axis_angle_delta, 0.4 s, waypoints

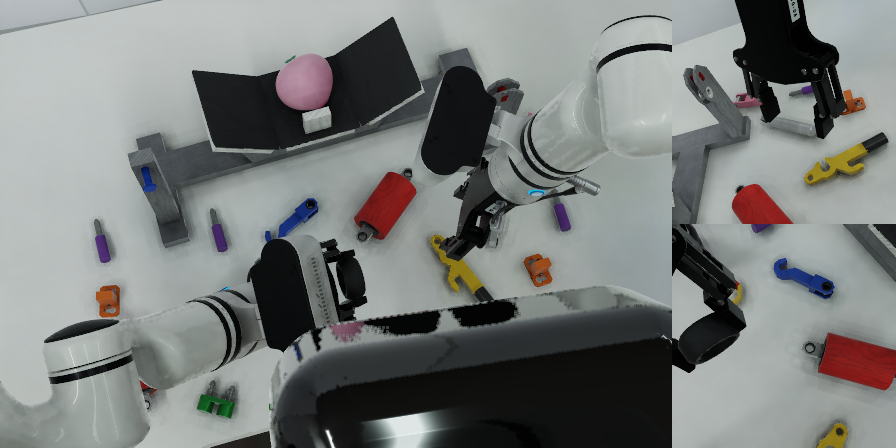R 301 -131 121, 13 22 -97, 85 -52 0, 54. L 266 -2 118, 30 -63 -72, -93 -3 -37, 42. Camera 16 71 922, 36 -9 -93, -24 -97 0

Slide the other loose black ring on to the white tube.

right position: 0.0 0.0 0.0; rotation: 0.68 -0.38 0.62 0.1; gripper: 5.5
left position: -0.5 1.4 0.4; rotation: 0.45 -0.72 -0.53 15.6; gripper: 0.0
